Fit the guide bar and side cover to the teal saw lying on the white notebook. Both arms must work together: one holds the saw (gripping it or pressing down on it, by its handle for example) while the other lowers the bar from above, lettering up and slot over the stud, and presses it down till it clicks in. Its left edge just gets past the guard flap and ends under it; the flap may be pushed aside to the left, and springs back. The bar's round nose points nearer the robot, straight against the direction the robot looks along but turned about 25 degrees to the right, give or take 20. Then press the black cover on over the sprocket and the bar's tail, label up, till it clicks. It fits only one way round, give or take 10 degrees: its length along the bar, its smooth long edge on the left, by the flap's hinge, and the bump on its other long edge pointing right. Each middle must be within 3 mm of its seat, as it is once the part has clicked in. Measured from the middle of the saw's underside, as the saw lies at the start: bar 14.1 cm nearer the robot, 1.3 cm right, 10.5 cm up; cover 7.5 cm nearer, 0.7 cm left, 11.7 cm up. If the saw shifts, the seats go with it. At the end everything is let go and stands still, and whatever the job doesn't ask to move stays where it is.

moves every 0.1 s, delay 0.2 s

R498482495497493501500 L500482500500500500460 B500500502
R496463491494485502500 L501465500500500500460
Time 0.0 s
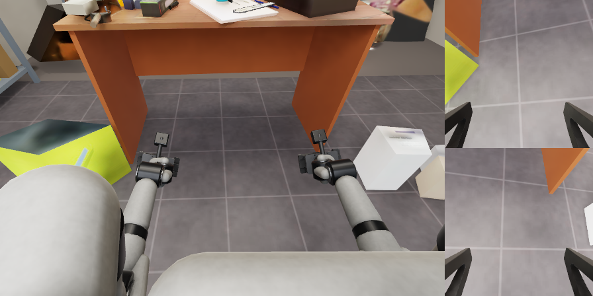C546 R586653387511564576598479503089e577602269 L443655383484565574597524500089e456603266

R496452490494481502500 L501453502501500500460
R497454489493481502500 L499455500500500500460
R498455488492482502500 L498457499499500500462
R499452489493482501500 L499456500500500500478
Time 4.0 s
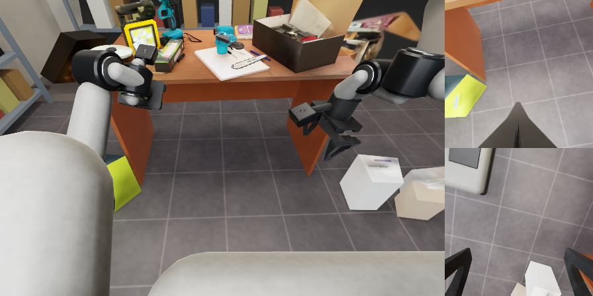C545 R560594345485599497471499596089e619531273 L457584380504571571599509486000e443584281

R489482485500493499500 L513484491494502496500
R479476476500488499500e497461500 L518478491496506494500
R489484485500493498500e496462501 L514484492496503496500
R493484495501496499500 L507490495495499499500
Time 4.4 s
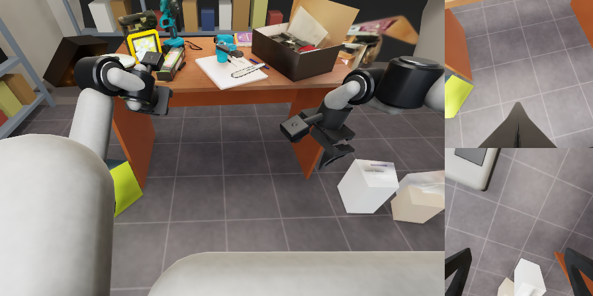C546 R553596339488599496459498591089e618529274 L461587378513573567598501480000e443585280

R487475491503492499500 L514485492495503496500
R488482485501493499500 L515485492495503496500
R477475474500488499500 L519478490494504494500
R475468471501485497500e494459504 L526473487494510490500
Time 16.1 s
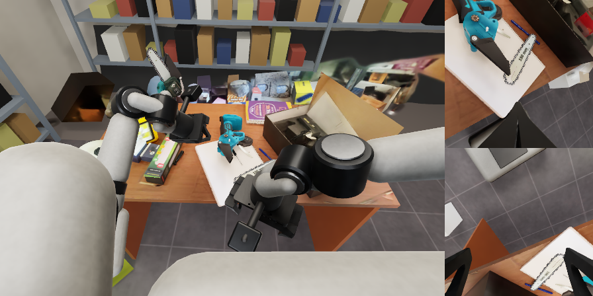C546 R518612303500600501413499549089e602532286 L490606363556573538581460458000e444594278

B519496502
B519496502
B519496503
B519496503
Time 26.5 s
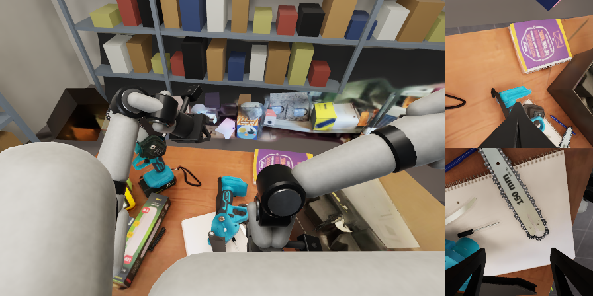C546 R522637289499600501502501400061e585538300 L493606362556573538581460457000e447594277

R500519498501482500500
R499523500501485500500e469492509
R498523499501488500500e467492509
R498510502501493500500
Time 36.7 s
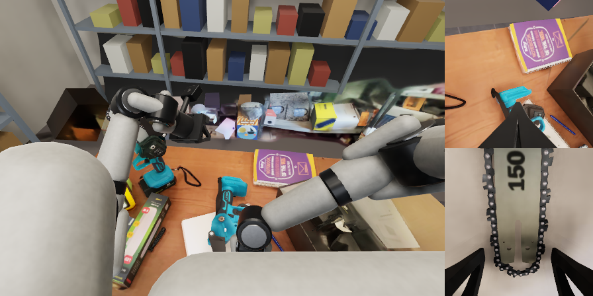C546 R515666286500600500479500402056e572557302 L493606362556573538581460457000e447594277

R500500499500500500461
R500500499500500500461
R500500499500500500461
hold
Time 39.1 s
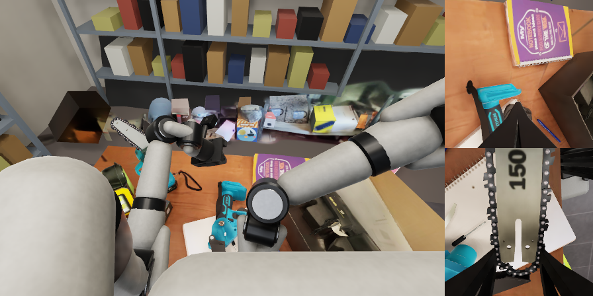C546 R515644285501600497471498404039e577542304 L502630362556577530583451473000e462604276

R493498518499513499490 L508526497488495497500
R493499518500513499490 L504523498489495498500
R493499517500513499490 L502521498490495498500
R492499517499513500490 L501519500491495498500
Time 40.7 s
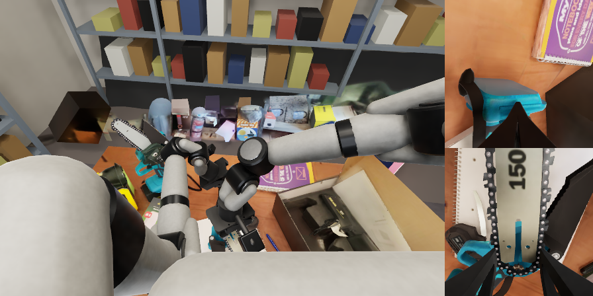C546 R504646313502599490411497455039e574547306 L506658361560579513579439508000e476602282

R495498508499506500490 L500503500
R495498508499507500490 L500503499
R494497509500507500490 L499504499
R496497508500505499490 L499504499
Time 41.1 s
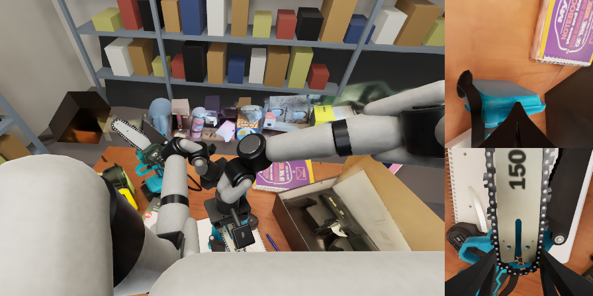C546 R503647316501599488407497464039e573548306 L507658361560579513579439508000e475602282

R496499505 L499505499e504499500
R497502504 L499506499e504499500
R497504502 L499507497
R498502502 L499506496
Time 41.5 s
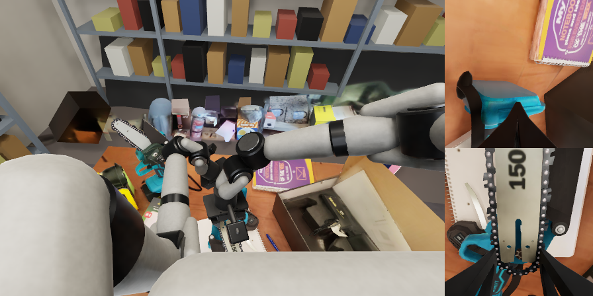C546 R502648319501599487404497472039e572550306 L507658362560578514578438507000e475602282

R497498502 L498506496
R497496502 L498506496
R497496502 L499506496
R498496502 L499506496
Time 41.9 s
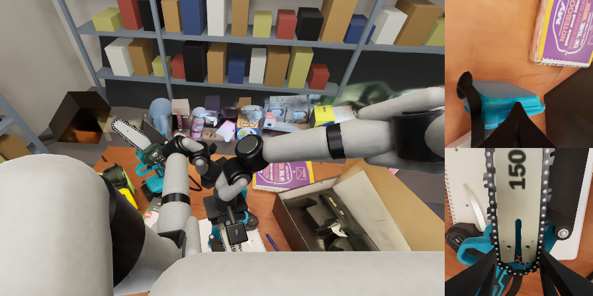C546 R502650319501599487404498473039e571551306 L507658362560578514578438507000e476602282

R498496502 L499506496
R498496501 L499506496
R499497500 L499506496
R499498500 L499506496
L499506496
L499506496
R498502500500501500490 L499506496
R497505500 L499506496
R497506499 L499506496
R498507499502501500490 L499506496
R499507499503502501490 L499506496
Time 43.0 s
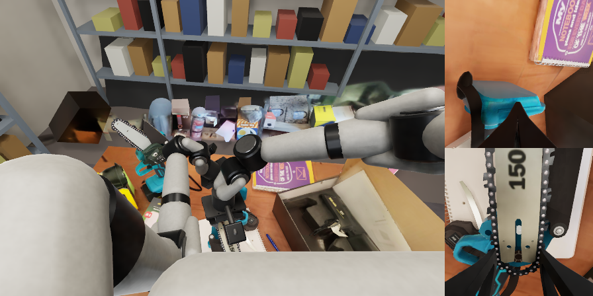C546 R500650319501599487404497472039e570551307 L507658362560578514578438507000e476602282

R500507498 L499506496
R503507497502501500490 L499506496
R503507498 L499506496
R503508499502501500490 L498506496
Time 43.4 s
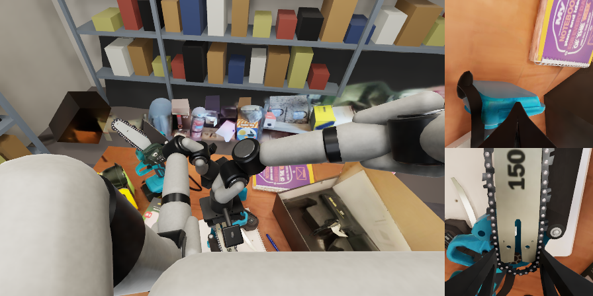C546 R499651320499600490404496472039e570553306 L507658362560578514578438507000e476602282

R504510499502501500490 L499506496
R500500500500500500490 L498506496
R500500500500500500490 L498506496
L499506496
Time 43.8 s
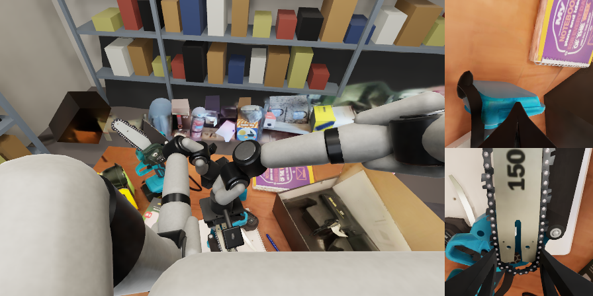C546 R498651320498600492404496471039e571553306 L507658362560578514578438507000e476602282

R501502499 L498506496
R502500499 L498506496
R502498499499502499490 L498506496
R504498500499503498490 L498506496
R507498500498504497490 L498506496
R506499501499503497490 L498506496
R504499501 L498506496
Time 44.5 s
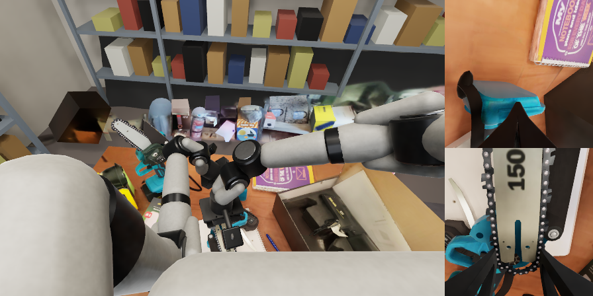C546 R498651319498600491404495473039e571552306 L507658362560578514578438507000e476602282

R503499502 L498506496
R503500502 L499506496
R503500502 L499506496
R503500502 L499506496
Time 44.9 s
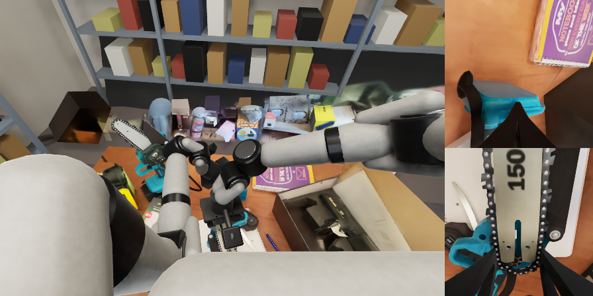C546 R499651319499599490403497474039e571552306 L507658362560578514578438507000e476602282

R502499501 L499506496
R502499501 L499506496
L498506496
L499506496
L499506496
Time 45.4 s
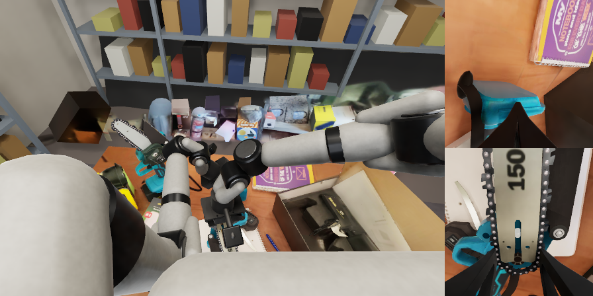C546 R500651319500600490403498475039e571552306 L507658362560578514578438507000e476602282

L499506496
R500502499 L499506496
R500503500 L499506496
R500505500 L499506496
R500506499501500501490 L499506496
R500506499 L498506496
R499505498501500501490 L499506496
R499506497502500501490 L498506496
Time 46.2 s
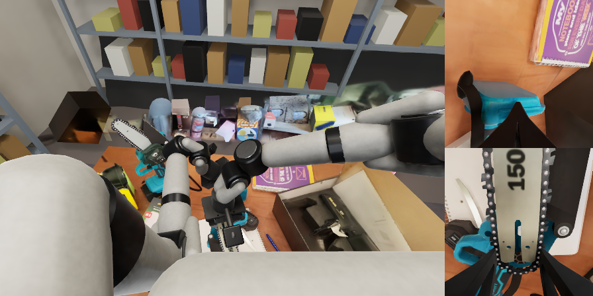C546 R500651320500600491403498476039e571552306 L507658362560578514578438507000e476602282

R500507497503500501490 L499506496
R500506500503500501490 L499506496
R500505500 L499506496
R500506500502500501490 L499506496
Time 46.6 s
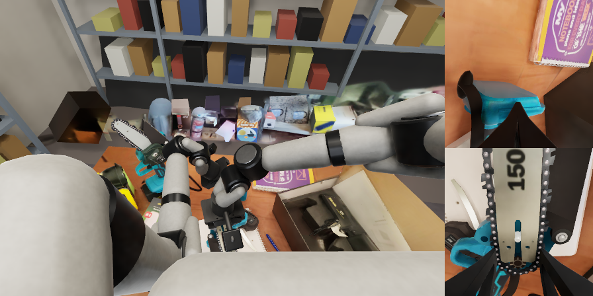C546 R499652319499600494403498476039e571553306 L507658362561578514578438507000e476602282

R500506500503500502490 L499506496
R499507500503500502490 L499506496
R500506501503500501490 L499506496
R500504500 L499506496
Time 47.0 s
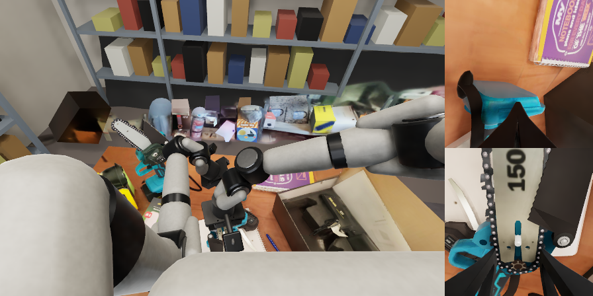C546 R500653319498600496403497475039e572553306 L507658362561578514578438507000e476602282

R500503501 L498506496
R500503501 L498506496
R500503500 L498506496
R499503500 L498506495
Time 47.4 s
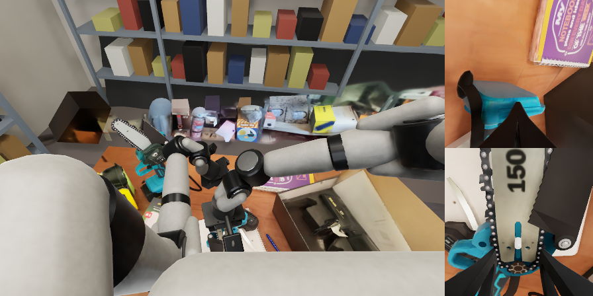C546 R499654319498600498403497475039e572554305 L507658362561578514578438507000e476602282

R500503500 L498506495
R500503500 L499506496
R500503500 L499506496
R501503500501500500514 L499506496
R501503500500500500509 L499506495
R500503500500500500508 L499506495
R501503499 L499506495
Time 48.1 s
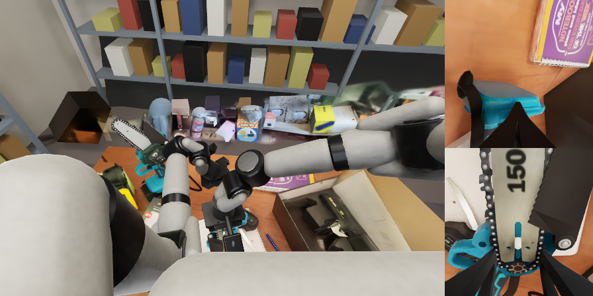C546 R499654319498600498403497475039e573554305 L507658362561578514578438507000e476602282

R501494500 L499506496
R500485501 L498506496
R502475499500503500540 L499506496
R506469502501506500540 L498506495
R512477498501512499529 L498506495
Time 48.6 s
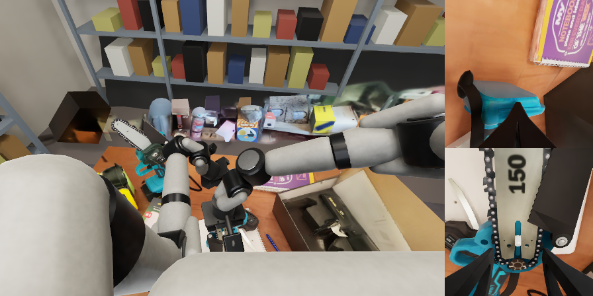C546 R499651318497600498403497476053e574552305 L507658362561578514578438507000e476602282

R517488494501516498510 L499506496
R517494489500516498500 L499506496
R516496488499513498500 L499506495
R513496492500510499500 L499506496
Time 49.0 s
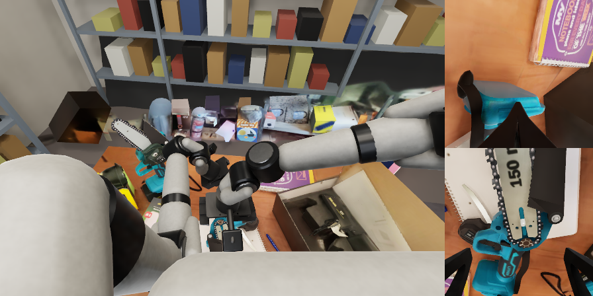C546 R503643317497600501400497493088e580546303 L507658362561578514578438507000e476602282

R509497495500506499500 L499506496
R508499495499505499500 L498506496
R507498495499506499500 L498506495
R508498493499506499500 L499506495
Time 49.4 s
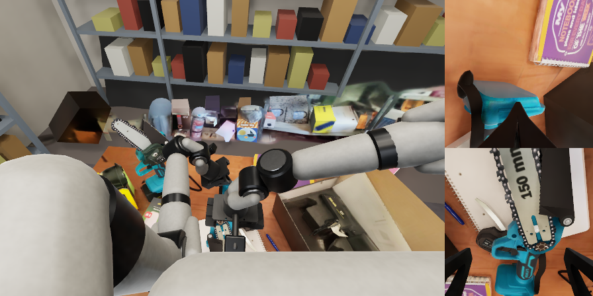C546 R507641315498600501400498506088e585545301 L507658362561578514578438507000e476602282

R508498493499505499500 L499506496
R508498494500506499500 L499506496
R507498495500505499500 L499506495
R504499496 L499506495
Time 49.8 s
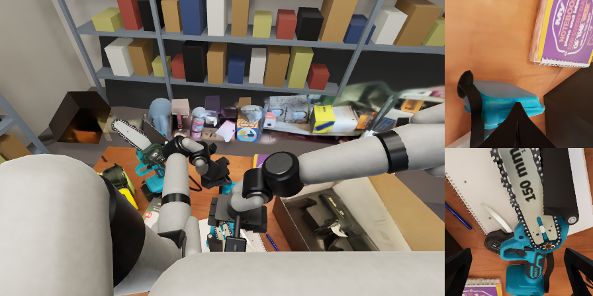C546 R509641313498600501401498515088e587545300 L507658362561578514578438507000e476602282

R502500498 L498506496
R502500498 L499506496
R502500498 L499506496
R502500498 L498506495
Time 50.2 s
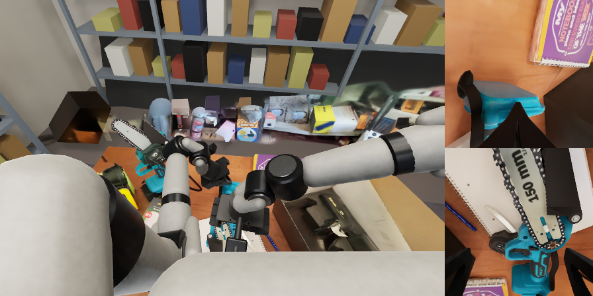C546 R510640313498600502402498518088e588544299 L507658362561578514578438507000e476602282

L498506495
L499506496
L499506495
L499506496
L499506496
R503500501499508501487 L499506496
R505501503498515503487 L499506496
R506502505498519505492 L498506495
R504502505498519506500 L498506495
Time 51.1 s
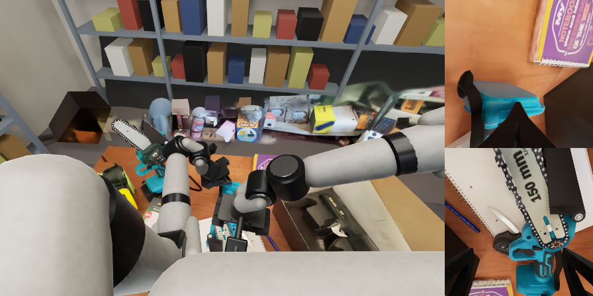C546 R511640312499600501403499524079e589544298 L507658362561578514578438507000e476602282

R504502505498519506500 L499506496
R504502506498519506500 L499506495
R504502505498519506500 L499506495
R504502505498519506500 L498506496
